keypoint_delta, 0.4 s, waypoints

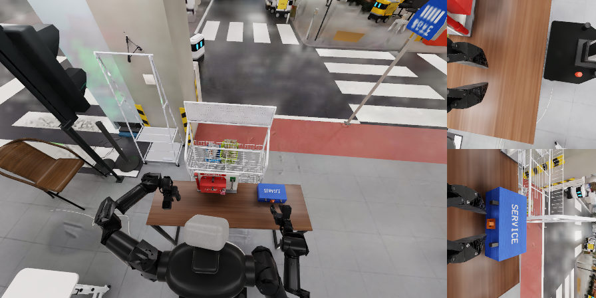R 389 1196 432, 3 58 81, 100 0 -4, 41. L -322 1161 456, 0 100 0, -100 0 -8, 28. Camera 1357, 1 79 62, 100 -1 0

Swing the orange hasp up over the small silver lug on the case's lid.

R500479479496500500505500500 L500500500495500500504500500
